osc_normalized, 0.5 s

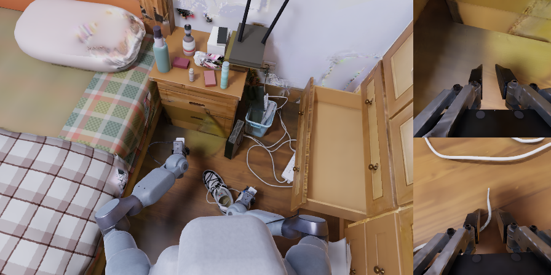R 421 -245 10, 53 -41 -74, -61 -79 -1, 25. L 659 133 150, 67 -3 -74, -4 -100 0, 20. Camera 27 38 1448, 47 -3 -88, -5 -100 1

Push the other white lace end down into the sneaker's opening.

[-0.003, -0.001, -0.007, 0.000, -0.012, -0.006, 1.00, 0.000, 0.000, 0.000, 0.000, 0.000, 0.000, 0.61]
